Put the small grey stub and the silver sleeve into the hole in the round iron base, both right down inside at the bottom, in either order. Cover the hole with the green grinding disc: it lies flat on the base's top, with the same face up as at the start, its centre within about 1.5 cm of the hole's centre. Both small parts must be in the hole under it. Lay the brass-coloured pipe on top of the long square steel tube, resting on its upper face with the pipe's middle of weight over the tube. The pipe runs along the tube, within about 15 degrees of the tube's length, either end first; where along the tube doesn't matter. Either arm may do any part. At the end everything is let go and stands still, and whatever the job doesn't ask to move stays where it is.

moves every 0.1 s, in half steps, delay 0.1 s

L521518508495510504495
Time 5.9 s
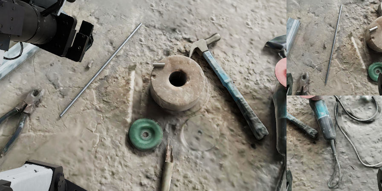C570 R590632268519589541589502455098 L465629327519588544591500459098

L542538518493520508495
L574560525490538516487
L594574531490550520490
L615574537497568526481
L624574543505580529486
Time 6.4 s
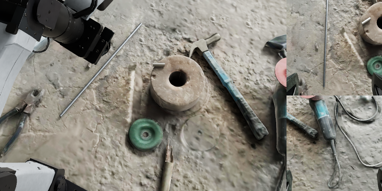C570 R590632268519589541589502455098 L476638330520592533581503442081

L626578542508590532479
L625582541510594531486
L614584540509590529480
L606584538508586527487
L584580533504574522484
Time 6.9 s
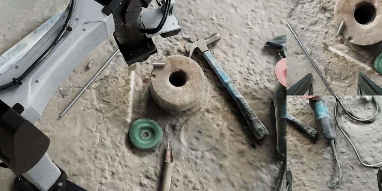C570 R590632268519589541589502455098 L500658335515597518536512407049

L566580527500562520491
L540568519499546516494
L526558512497536512500
L517540508497522508500
L511530506496512506500
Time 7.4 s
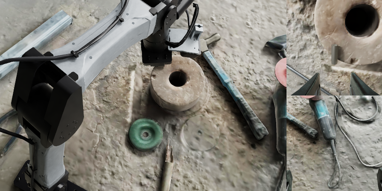C570 R590632268519589541589502455098 L510675339507599511503511401035

L504514500495506504500
L500502496496502502500
L502494495
L502494495
L502494495
L502494495
L502494495
L502494495
L500494496
L503494496
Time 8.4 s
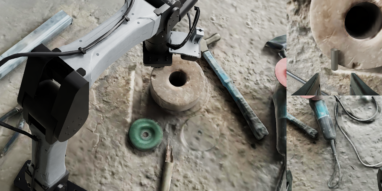C570 R590632268519589541589502455098 L510678339505599510500510400035

L503496496
L503496496
L503498496
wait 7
L503522501491496504500
L504548503482492508500
L504564503481492511500
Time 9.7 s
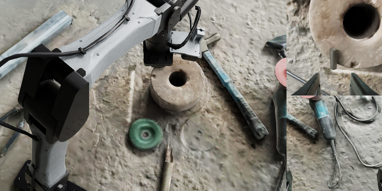C570 R590632268519589541589502455098 L510677339505600508500508400035

L496572497479492512500
L490556493485494511500
L491538495488494508500
L494530496492496506500
L493532499492496506500
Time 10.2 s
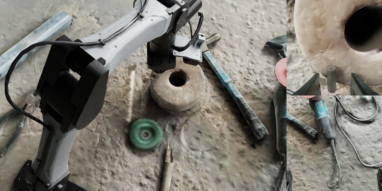C570 R590632268519589541589502455098 L511686339500600500500500400035

L494524501495496504465
L495514504499498503465
L496514500499498503486
L494514501499498503490
L494512501499498503490
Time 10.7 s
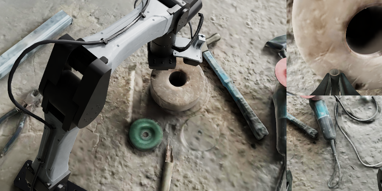C570 R590632268519589541589502455098 L512687339499600500500500400011

L493512499499496503490
L496488495503496496490
L499464494507496492490
L513448485512496488490
L527434477517494483490
L545456464513496485490
L556488454507494490490
L552514460500494496490
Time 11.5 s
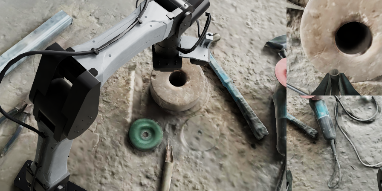C570 R590632268519589541589502455098 L517679335506600506500506400011

L543526469497492499490
L524528484496492502490
L514534493495492503490
L504524503499494503490
L499512507
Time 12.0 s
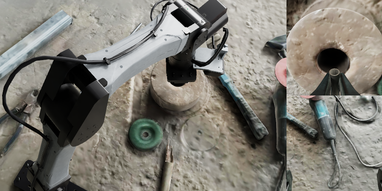C570 R590632268519589541589502455098 L524681330506600506500506400011

L497506508
L496506506
L496506506
L496506506
L498506505
L496506506
L498506505
L498506505
L498506505
L496506506
L496506506
L498506505
L497506504
L497506504
L499524507501498506490
L501540511498500510490
L501554513497498512490
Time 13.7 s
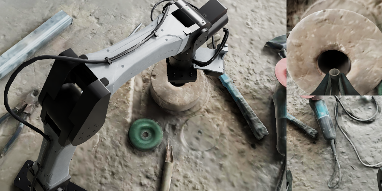C570 R590632268519589541589502455098 L524682330506600506501506400011

L501560511495498513490
L499554507496498511490
L501544506497498508490
L501532506499498507490
L500530504499498507490
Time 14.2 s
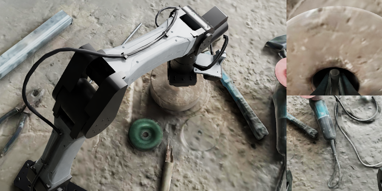C570 R590632268519589541589502455098 L524691331500600502501502400011

L498518501498500505490
L499508498496500502490
L499502498
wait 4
L499504498
L499504498
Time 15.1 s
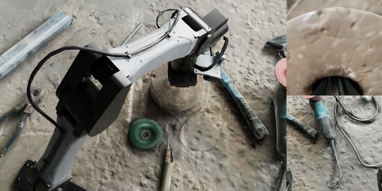C570 R590632268519589541589502455098 L524693331499600501501501400011

L496506497
L496506497
L496506497
L496506497
L496506497
L496506497
L499504498499500503514
L500500500500500500509
L498498501500500500507
L500498504
L499474503506500495500
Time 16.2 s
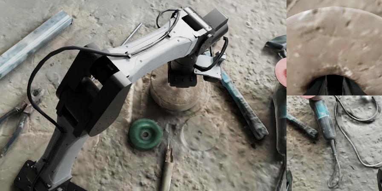C570 R590632268519589541589502455098 L524692330499600500501500400020

L499450503511500490500
L496428506515498484500
L495410509517498481500
L473416513517490483500
L452436516514484487500
L412464524507464492500
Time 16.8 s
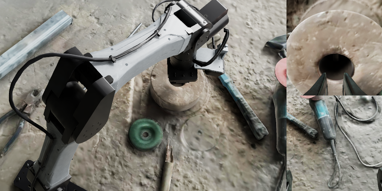C570 R590632268519589541589502455098 L523682331506600506502506400020

L387478533506450493500
L365482541508428489504
L352482547511414486500
L347482550515404484506
L348482552518400483500
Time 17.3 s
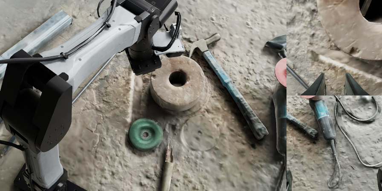C570 R590632268519589541589502455098 L497681336505599509540506409024

L357494547517404485505
L364502544516412488500
L385526537508426494500
L401544529499440498500
L431552522496456500500
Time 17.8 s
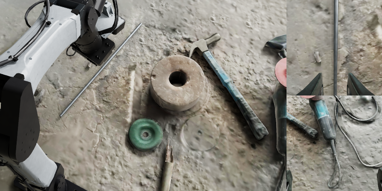C570 R590632268519589541589502455098 L469683344504599515584505445029

L450562515490468502500
L473556508491482504500
L486542507493490503500
L495518504
L497502504503498501500
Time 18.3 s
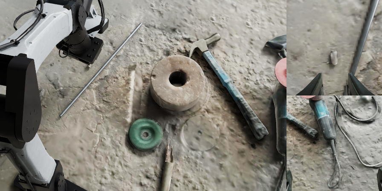C570 R590632268519589541589502455098 L462691346501600509591503459029

L498496505
L498496505
L498496505
L498496505
L498496505
L497496504
L496496502
L497496499
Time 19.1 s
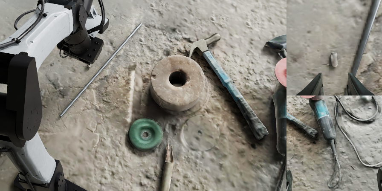C570 R590632268519589541589502455098 L462692346501600510591503459029

L497498499
L497498499
L496496497
L496496497
L496498497
L498524501494502505500
L499550503484506508500
L499564503479506508500
L498566501479506508500
L496546497486504507500
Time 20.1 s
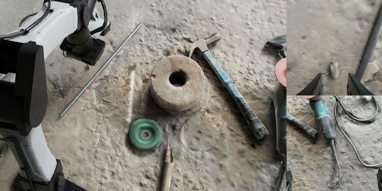C570 R590632268519589541589502455098 L462699347500600503591501459029

L497528499491504504500
L497520504495504504500
L497520504495504503500
L496516502495504503471
L498512501496502502471
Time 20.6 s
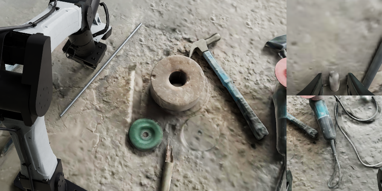C570 R590632268519589541589502455098 L462703347499600498591500459021

L498512496496502502488
L497512495496502502491
L496512491495502503491
L494512487495504503491
L493492486499504503491
L494474483505504502491
L495454485512504501491
L494434487518504500491
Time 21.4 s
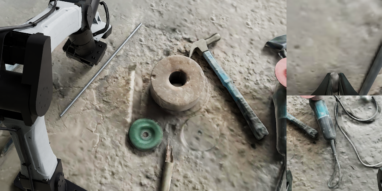C570 R590632268519589541589502455098 L462702348499600500591501458010

L497434495519504498491
L497450493513504500491
L497476493504502500491
L497496495
L497500493
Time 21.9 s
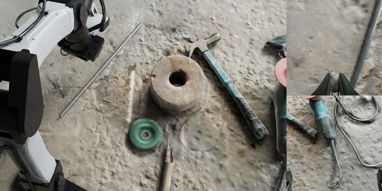C570 R590632268519589541589502455098 L462692348501599511591503459010

L497500493
L497500493
L497500493
L495500494
L495500494
L497500495
L497500495
L498500496
L496500497
L498500496
L498500496
L498500496
L496500497
L496500497
L496498497
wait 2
L510470498506512499491
L522440499515522499491
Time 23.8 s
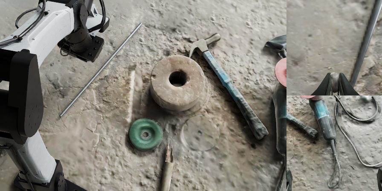C570 R590632268519589541589502455098 L462692348501600509591503458010

L558422486517540499491
L591410477520554500491
L629436464508574503491
L645470452497588508491
L650494447491594513491
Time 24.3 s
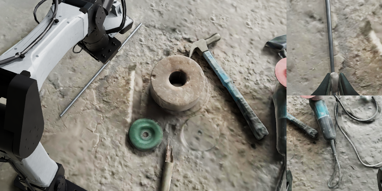C570 R590632268519589541589502455098 L478681344505599516574507433010

L645510447488596517491
L632516451488586517491
L619514457491578513491
L605512464493564510491
L593516467495554509491
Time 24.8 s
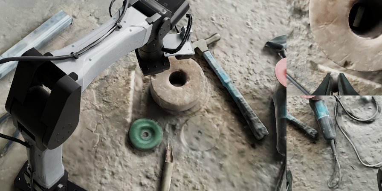C570 R590632268519589541589502455098 L509681335506600508524507403010

L578524472495540509491
L566530476494530507491
L537542485493516510491
L517550494492506511491
L504554498490500511491
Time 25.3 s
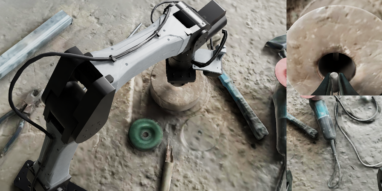C570 R590632268519589541589502455098 L523684331505600506501506400010

L500554500490500511491
L498542501492500511491
L497532499494500507491
L498514501
L498502501500500500491
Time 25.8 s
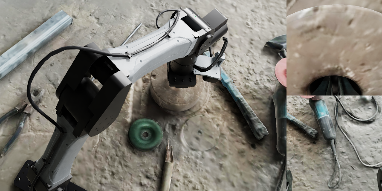C570 R590632268519589541589502455098 L524693331499600500501500400010

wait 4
L500502500500500500514
L499500498500500500510
L499498498500500500508
L499498498
L496474497505500496500
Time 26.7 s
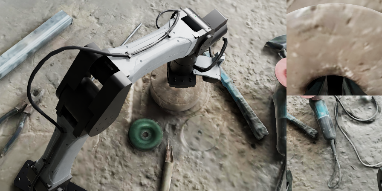C570 R590632268519589541589502455098 L524693330498600500501500400020

L495450498509500491500
L497430499513500485500
L504412503517498481500
L496422491516498482500
L484440475511496486500
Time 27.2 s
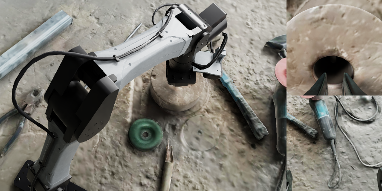C570 R590632268519589541589502455098 L523685330505600505501505400020

L460466448507492490510
L451478433506486489510
L438484410509480482533
L434482401514476474527
L432490402516476468538
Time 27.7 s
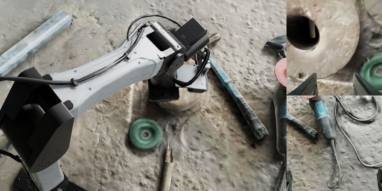C570 R590632268519589541589502455098 L511681316509599509506508400049

L439496412517474466524
L453516429511478473531
L463532440506480480518
L477548460498484492511
L483560473493486503500
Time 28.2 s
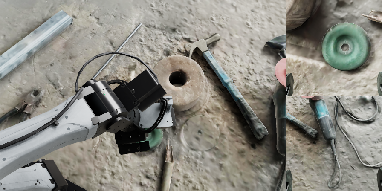C570 R590632268519589541589502455098 L496684296520597515516512402097

L498546492492490506500
L507534501494492507500
L509516505497494504500
L508502503
L508494503
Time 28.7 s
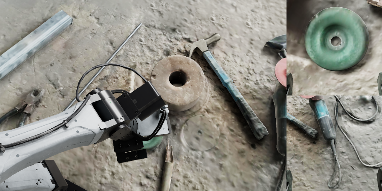C570 R590632268519589541589502455098 L494691294514598511519508402098

L508494503
L507494506
L507494506
L507494506
L507494506
L507494506
L507494506
L507494506
L507494506
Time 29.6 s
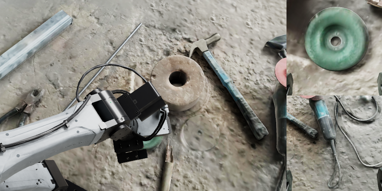C570 R590632268519589541589502455098 L494691294514598511520508402098

L506496504
L504498500
hold
hold
hold
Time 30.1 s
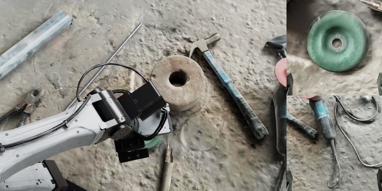C570 R590632268519589541589502455098 L495691294515598512521508403098

hold
L504524500490502511500
L505550497478500524500
L513564499474500530500
L512564497476500529500
L520536495485500516500
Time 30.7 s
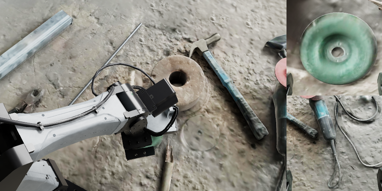C570 R590632268519589541589502455098 L497698295503600504521503402098

L527516496490500507500
L525506497
L519504498
L502508495497498504500
L493508494
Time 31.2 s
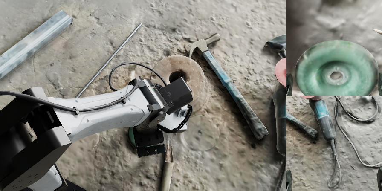C570 R590632268519589541589502455098 L503701296500600501520501402098

L490506493
L489506494
L488506493
L489506492
L489508492
L489506492
L489506492
L488508493
L488506493
L489506492
L489506492
L488506493
L488506493
L486516493496502506500
L481526493494502507500
L481528491494502507500
L478528491493502508500
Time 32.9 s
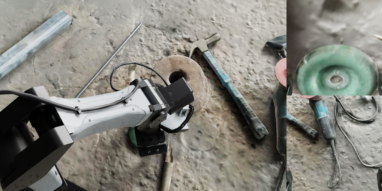C570 R590632268519589541589502455098 L504701297500600501521501402098

L482516491494502507482
L489506494497502504482
L489506494497502504490
L489506494498502505490
L486506493496502506490
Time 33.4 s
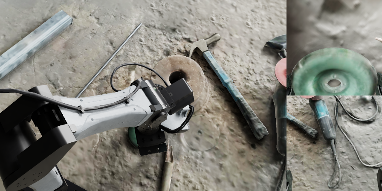C570 R590632268519589541589502455098 L504702297500600501521501402091

L481508493496502506490
L476490491500502500490
L473472490502502495490
L475454490507502488490
L481442491510502484490
L480454490507502488490
L477472489504502494490
L482492491502502499490
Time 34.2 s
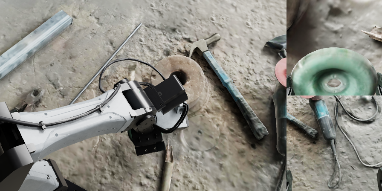C570 R590632268519589541589502455098 L504692297512599508521506402091

L490500493
L491502495
L490502498
L490502498
L490504498
L490504498
L489504496
L492504497
L490504498
L490504498
L490502498
L489504496
L492504497
L490504498
L495480504500502500490
L501456513502502499490
L519438540499502503490
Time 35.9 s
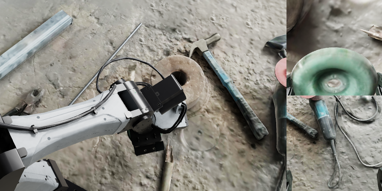C570 R590632268519589541589502455098 L504690297513599509522506403091

L532434564495502509490
L542462593488502521490
L542496599480504532490
L536518591478506533490
L531520580480508527490
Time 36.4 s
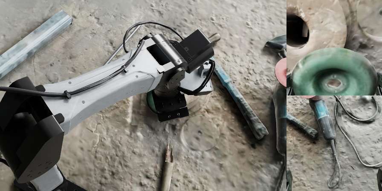C570 R590632268519589541589502455098 L518680316509599509523506403091

L521518563483508519490
L517518554487506515490
L505532533487504515490
L495542518487504515490
L485542501486504513490
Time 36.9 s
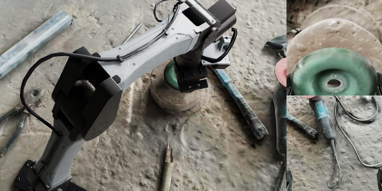C570 R590632268519589541589502455098 L527683331504600505522504403091

L480536494488504512490
L481516493493502508490
L484506494495502504490
L485504492495502504490
L485506492495502504490
L485506492495502504490
L485506492495502504490
L483506492495502504490
L483506492495502504490
L486504493495502504490
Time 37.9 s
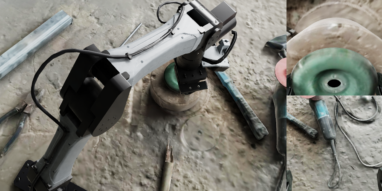C570 R590632268519589541589502455098 L527687331500600502522501402091

L487502495
L489502494
L489502494
L487502495
L487502495
L489502494
L489502494
L489502494
L487502495
L487502495
L495500498498500501514
L500500500500500500508
L499498498500500500506
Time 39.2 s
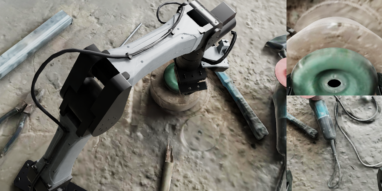C570 R590632268519589541589502455098 L527687331500600502522502402095

L496498497
L493472494503500496500
L490448493507500490500
L494426492511498486500
L496410491514496482500
L495426467510486484500
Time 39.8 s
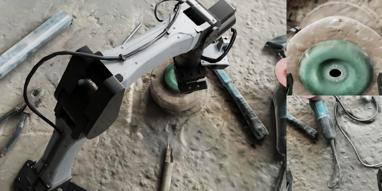C570 R590632268519589541589502455098 L527682331503600505522505403098

L489454439503476488500
L483480398495454489492
L482490376491436485492
L481488356489412476483
L482484349488396466487
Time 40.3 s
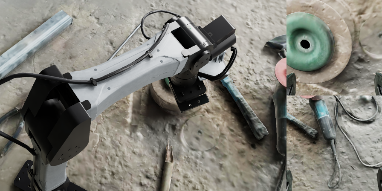C570 R590632268519589541589502455098 L523675314508599508541504409088

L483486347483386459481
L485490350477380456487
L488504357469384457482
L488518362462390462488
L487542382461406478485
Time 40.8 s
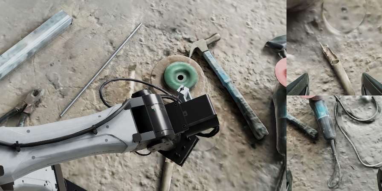C570 R590632268519589541589502455098 L518674281524597508584483448058

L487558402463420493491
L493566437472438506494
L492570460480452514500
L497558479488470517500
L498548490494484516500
